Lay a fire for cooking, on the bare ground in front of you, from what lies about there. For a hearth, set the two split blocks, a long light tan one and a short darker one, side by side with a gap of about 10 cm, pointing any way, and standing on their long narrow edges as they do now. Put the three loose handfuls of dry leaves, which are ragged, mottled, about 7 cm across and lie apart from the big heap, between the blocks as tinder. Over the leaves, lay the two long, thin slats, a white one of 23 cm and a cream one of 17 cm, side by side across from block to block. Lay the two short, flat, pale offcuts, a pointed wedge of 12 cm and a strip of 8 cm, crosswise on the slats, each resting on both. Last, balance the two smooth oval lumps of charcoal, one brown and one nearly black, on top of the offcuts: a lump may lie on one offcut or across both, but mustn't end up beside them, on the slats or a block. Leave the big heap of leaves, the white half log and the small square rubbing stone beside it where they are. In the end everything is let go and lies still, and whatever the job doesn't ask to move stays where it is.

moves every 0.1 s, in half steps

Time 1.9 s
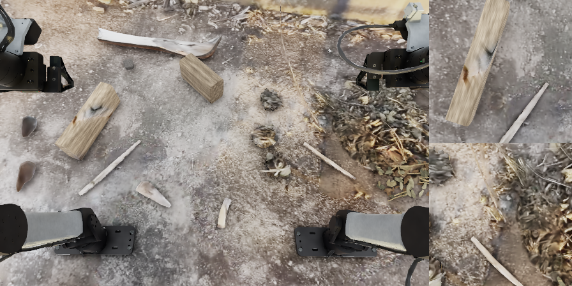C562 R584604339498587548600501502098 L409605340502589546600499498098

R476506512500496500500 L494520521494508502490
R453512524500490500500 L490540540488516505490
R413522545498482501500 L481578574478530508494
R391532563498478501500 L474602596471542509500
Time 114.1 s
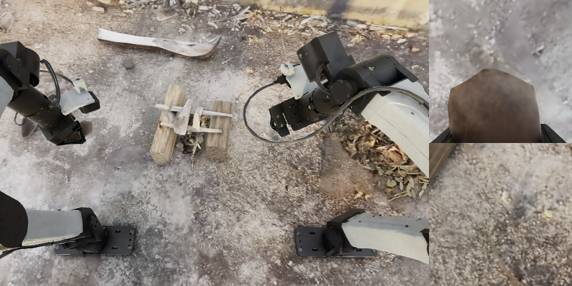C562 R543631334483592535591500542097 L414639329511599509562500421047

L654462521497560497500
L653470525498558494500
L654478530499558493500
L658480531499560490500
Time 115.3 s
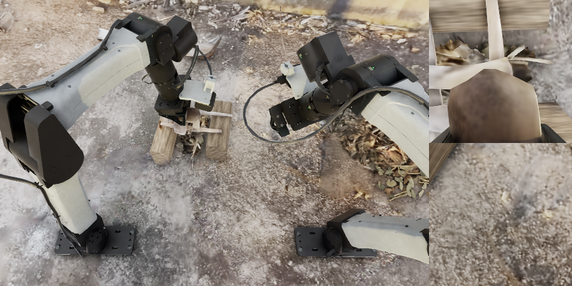C562 R543631334483592535591500542097 L478640342520598495483499402047

L513482502502506493500
L511482501502506493500
L511482501502506493500
L511482501502504493500
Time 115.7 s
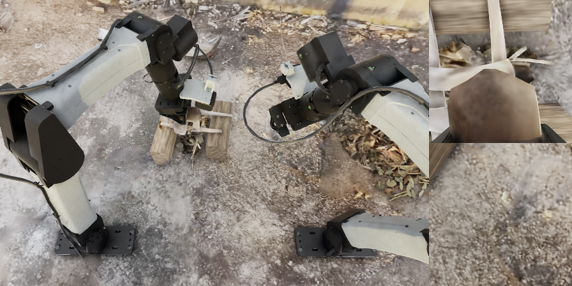C562 R543631334483592535591500542097 L478640342521598496482500402047

L510484499500504494500
L506492498
L502496496
L499500496
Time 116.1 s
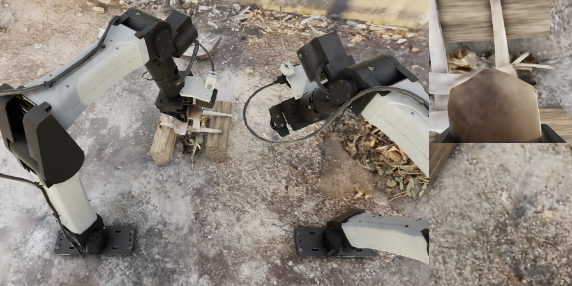C562 R543631334483592535591500542097 L480638343523597496480501402047

L500502497
hold
hold
hold
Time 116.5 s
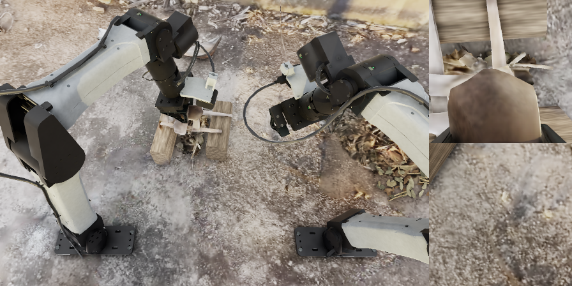C562 R543631334483592535591500542097 L480638342523597495480500402047

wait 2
L500520494
L504542486
L502554487
L502546493
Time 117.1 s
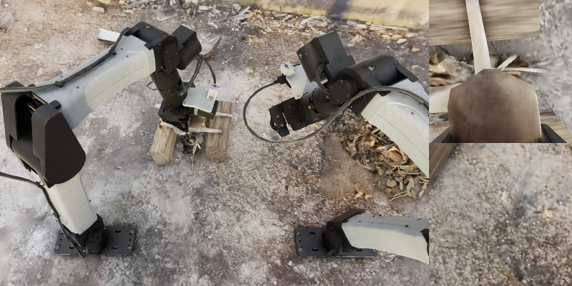C562 R543631334483592535591500542097 L480646339520598491478495402047

L505522506508496494500
L505514509509496492500
L504502507509496492500
L501496504508496494500
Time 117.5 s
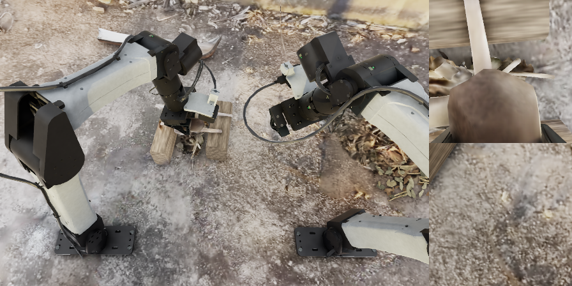C562 R543631334483592535591500542097 L480649340521597492478497402047

L500496503506496495500
L500496503505496496500
L500494503505496496500
L500494503505496496500
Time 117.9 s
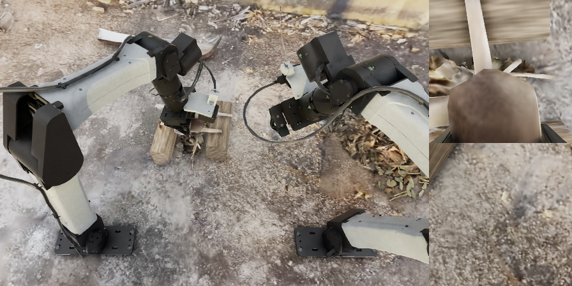C562 R543631334483592535591500542097 L480649340522597493479498402047

L500496503
L500496503
L498496501
L500496500
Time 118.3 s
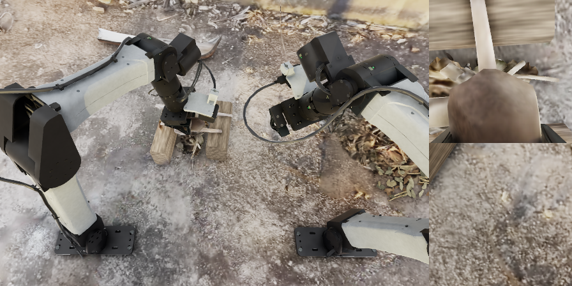C562 R543631334483592535591500542097 L480649340523597495480500402047

L499496498
L497496497
L497496497
L497496497
L497498497
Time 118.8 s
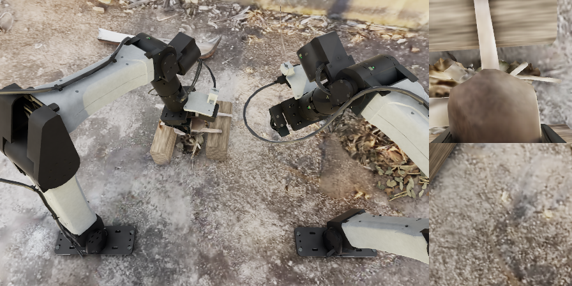C562 R543631334483592535591500542097 L481649341524597496480500402047

L497500497
hold
L499500498498500501514
L499498498498500501508
hold
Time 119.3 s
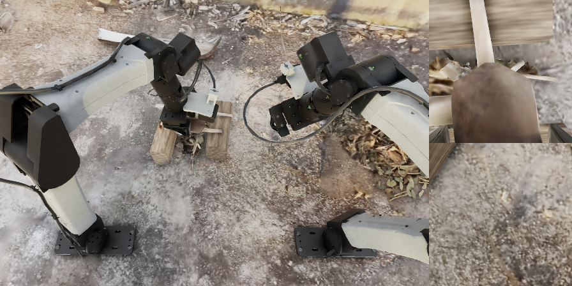C562 R543631334483592535591500542097 L480649340523597495480499402056

hold
L503498503
L503498503
L503498503
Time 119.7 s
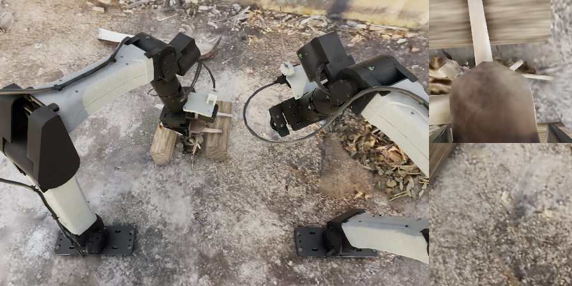C562 R543631334483592535591500542097 L480649340523597495480499402055

L503476503
L501454502
L501428502
L496420495497498503500
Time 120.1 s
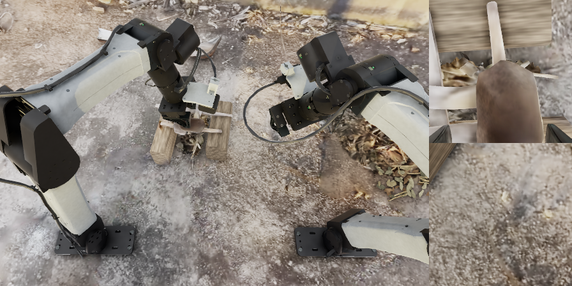C562 R543631334483592535591500542097 L481638342526597499480504402055

L444444493494480508500
L393474491488462513500
L340510494483444517516
L317516501487432516516
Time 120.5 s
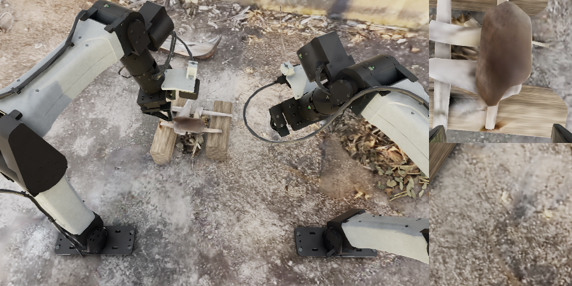C562 R543631334483592535591500542097 L466632342524597500500500400066

L314524500493430516512
L319530504496430517500
L323536508499430514500
L324540515500430513500
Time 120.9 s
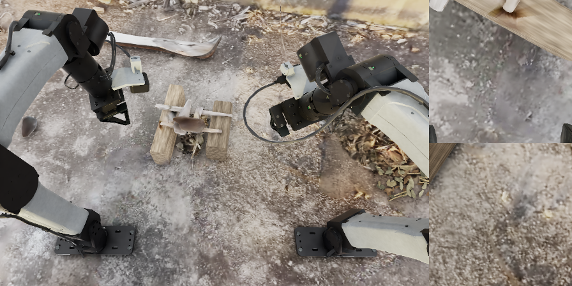C562 R543631334483592535591500542097 L436635342518598505539497408073

L323542517502430512500
L324542518503432510500
L326544517505432509500
L326544517504434507500
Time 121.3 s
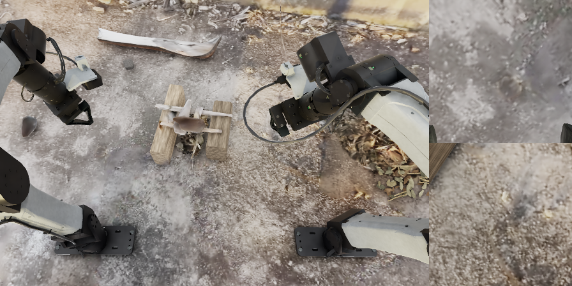C562 R543631334483592535591500542097 L408639344513598513573500431073

L326548517505434506500
L324556518503432503500
L324562521503432500500
L324560524506432500500
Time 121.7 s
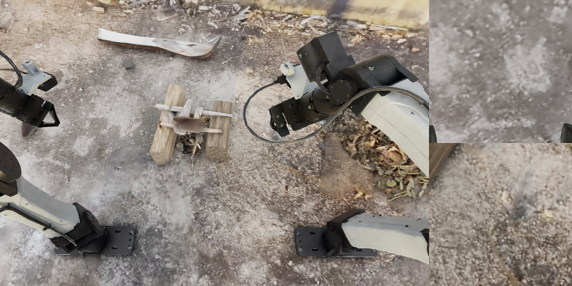C562 R543631334483592535591500542097 L380646344507598517593500464073

L335554528508436501500
L347552527510440499500
L382544524509458498500
L409540520507472499500
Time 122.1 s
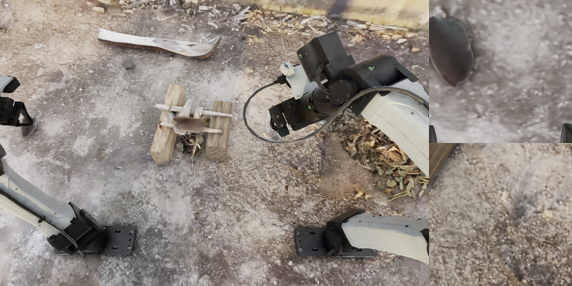C562 R543631334483592535591500542097 L357652346502598522600500492073

L449530514504486499500
L476522512503494500500
L489518509
L491518508
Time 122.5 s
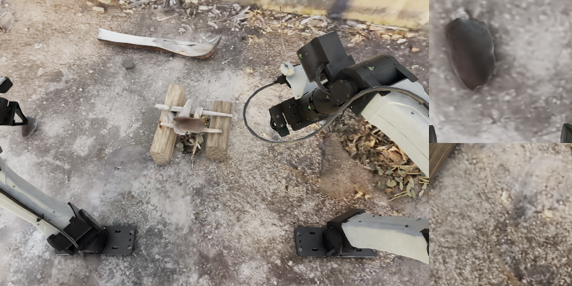C562 R543631334483592535591500542097 L353653347501597524600500496073

L492518506
L492518506
L493518504
L494514502
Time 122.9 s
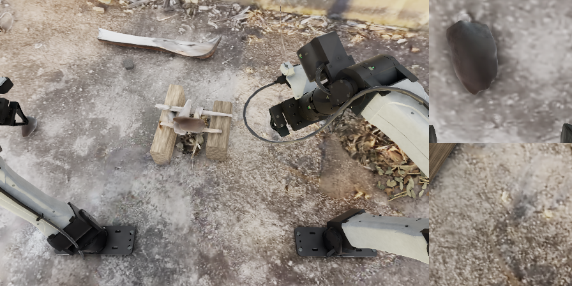C562 R543631334483592535591500542097 L353655348501597524600500496073

L497508500
hold
hold
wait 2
L492512515499494498500
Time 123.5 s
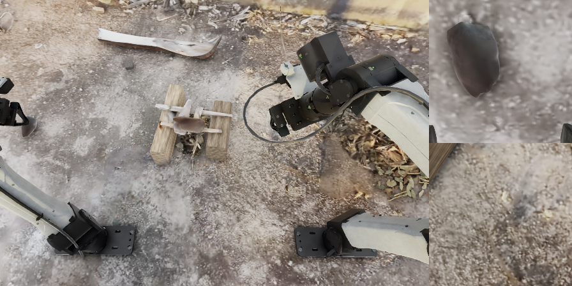C562 R543631334483592535591500542097 L352656349501597524600500497073

L482522534499488498500
L470546551499482498500
L467562560498478501500
L479574547500480503500
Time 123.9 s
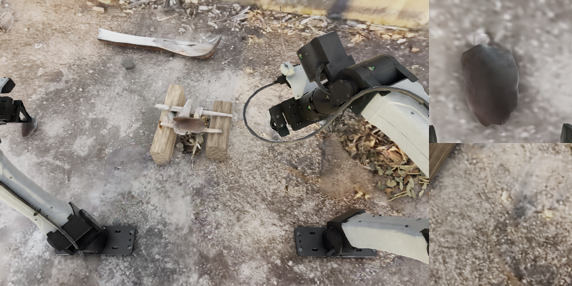C562 R543631334483592535591500542097 L348664355501597523600497505073

L485578531500482506500
L487564516501488507500
L491556508500492506500
L494544505
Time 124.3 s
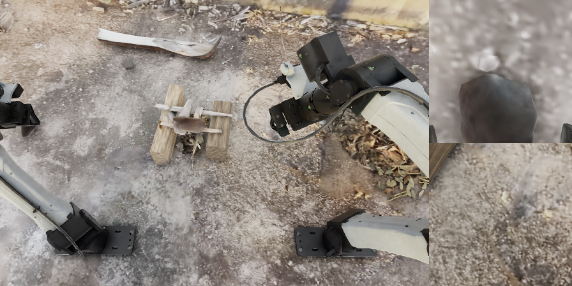C562 R543631334483592535591500542097 L347673357499597524599498511073

L495538504
L498526501
L500520500
L503516497496500501495
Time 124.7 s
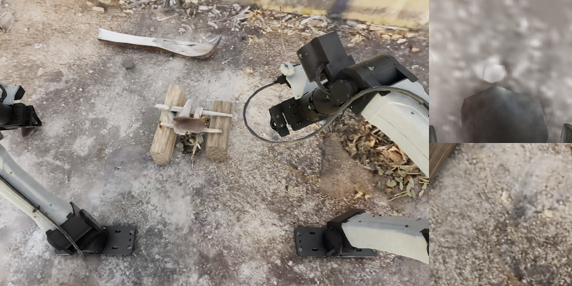C562 R543631334483592535591500542097 L346675358498597525599499512072

L505514496496500501495
L505514493496500501490
L506514495496500501490
L505512496496502501490
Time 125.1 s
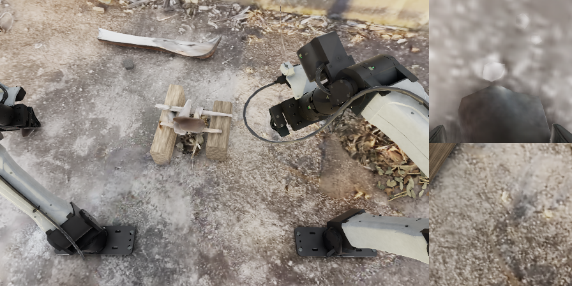C562 R543631334483592535591500542097 L346676358497597525599499512061

L502506499497502500490
L500504500498502501490
L500500500498500501490
L500498500500500500490
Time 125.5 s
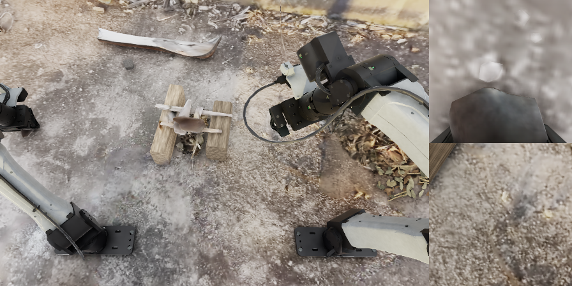C562 R543631334483592535591500542097 L347677358497597523599500512046

L500498500500500500490
L500498500500500500490
L500498500500500500495
L500472500500502500495
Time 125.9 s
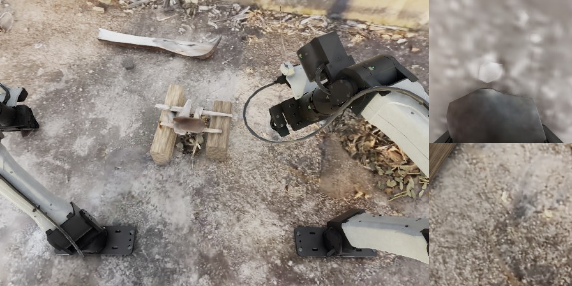C562 R543631334483592535591500542097 L347677358497597523599500512044

L500444500500504500495
L518400500498518501505
L538364502498534504500
L585348498495552507500
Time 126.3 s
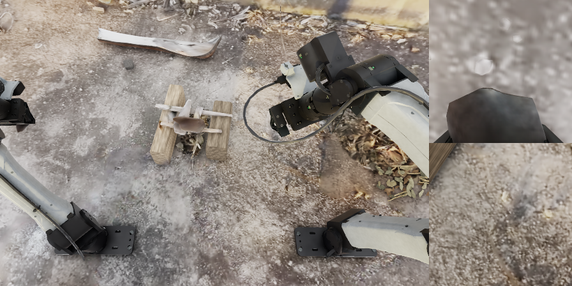C562 R543631334483592535591500542097 L349668359499598521600500504044

L624340495494566505500
L657358487493572504500
L670382481491574502500
L674410473491574502500
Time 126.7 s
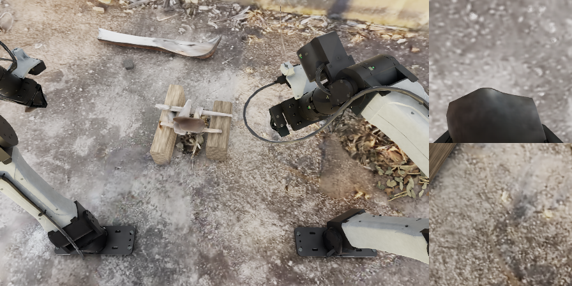C562 R543631334483592535591500542097 L373648361504598518595502468044

L674428470490572501500
L677442468492572499500
L676450469492570499500
L676458469494570500500
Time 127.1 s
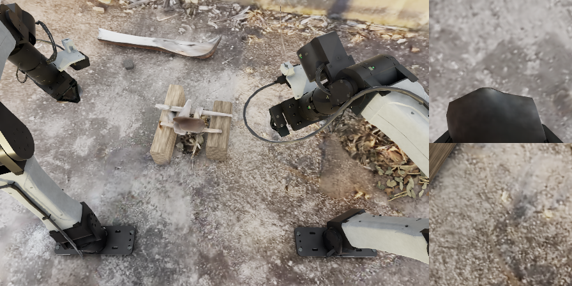C562 R543631334483592535591500542097 L402641360509599512575501434044

L674462473497568497500
L671466473499568496500
L671468476500568494500
L672468480502566490500
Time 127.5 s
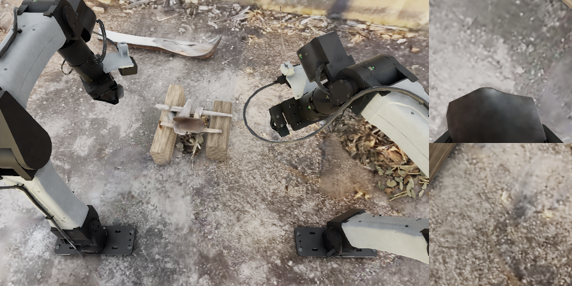C562 R543631334483592535591500542097 L432639358513599506545499411044

L674472486504566489500
L674488489501566486500
L674500489498566486500
L664506489498562486500
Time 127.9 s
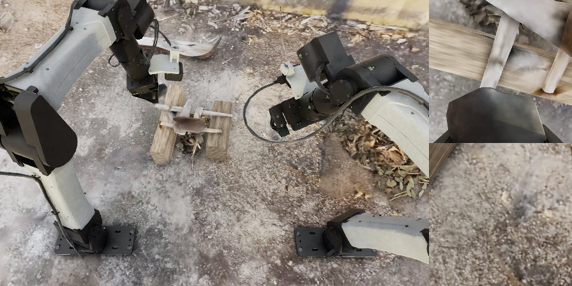C562 R543631334483592535591500542097 L461638357518598502510500400044

L653504488501558486500
L616502488500542487500
L586500490499528490500
L546496492496514493500
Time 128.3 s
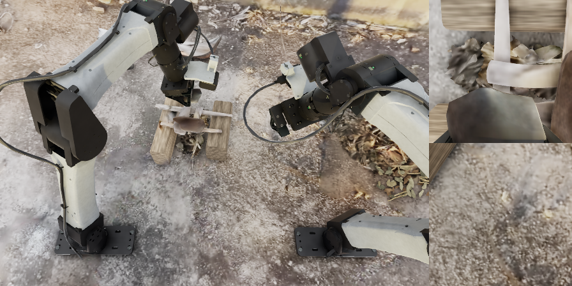C562 R543631334483592535591500542097 L481640357522598499487502401044

L519492494498508494500
L505490493496504495500
L502488490496504495500
L504488492496502495500
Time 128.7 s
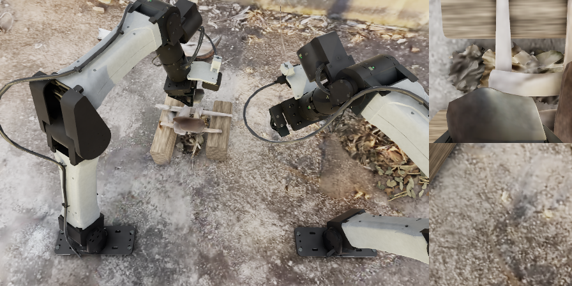C562 R543631334483592535591500542097 L482640357522598498486502401044

L502488493496502495500
L503490495
L502496496
hold
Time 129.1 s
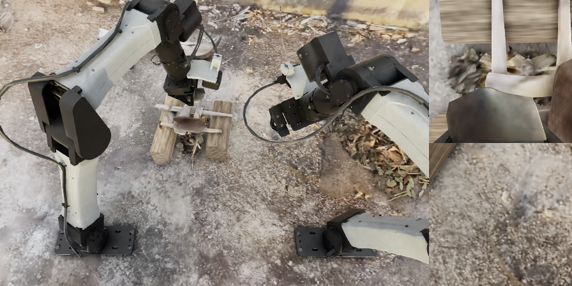C562 R543631334483592535591500542097 L482639356524597497485501401044

hold
hold
hold
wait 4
L498522501
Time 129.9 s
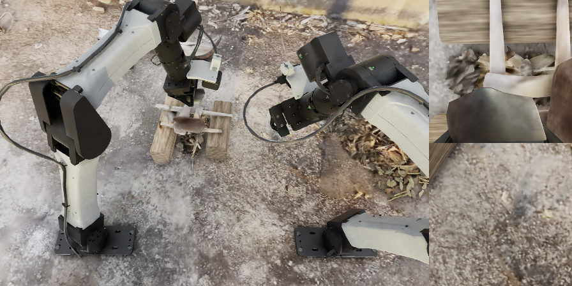C562 R543631334483592535591500542097 L482639356524597496485500401044

L497544503
L496554501
L498544504
L503522510507500496500
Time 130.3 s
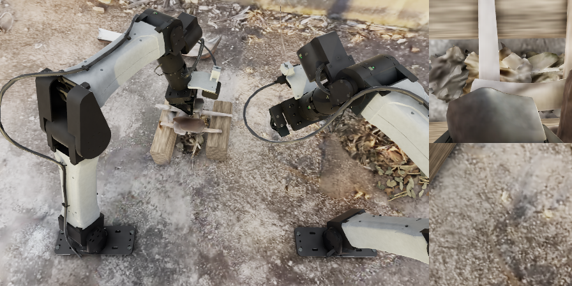C562 R543631334483592535591500542097 L481649355522597493485496401044

L505512509509502495500
L502502506507502496500
L501498502506500498500
L499496498
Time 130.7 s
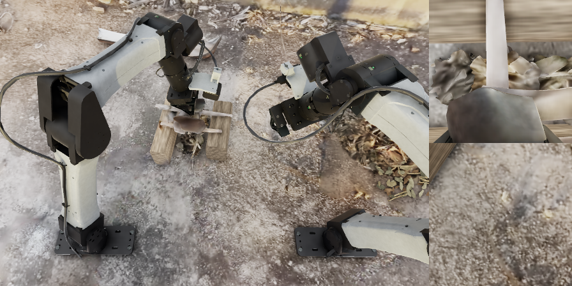C562 R543631334483592535591500542097 L482650356523597494485497401044

L499496498
L497496497
L497496497
L497496500
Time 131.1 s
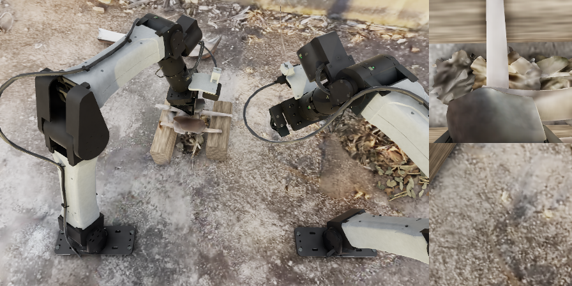C562 R543631334483592535591500542097 L482650356523597495485499401044

L498496501
L500496500
L497496500
L497496500
L500496500
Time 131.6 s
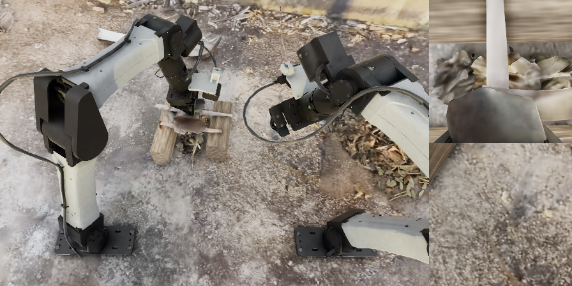C562 R543631334483592535591500542097 L482650356524597496485499401044

L500496500
L498496501
L500496500
L500496500
L500496500
L498496501
L498496501
L500496500
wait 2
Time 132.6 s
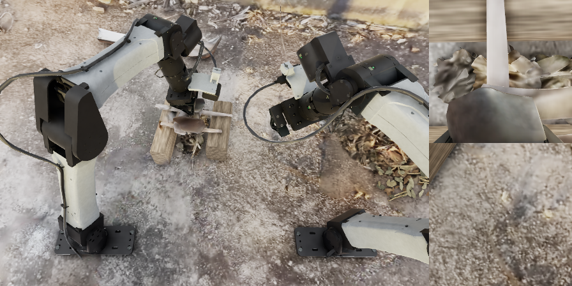C562 R543631334483592535591500542097 L482650356523597496485499401044

hold
hold
hold
L502498499500500497514
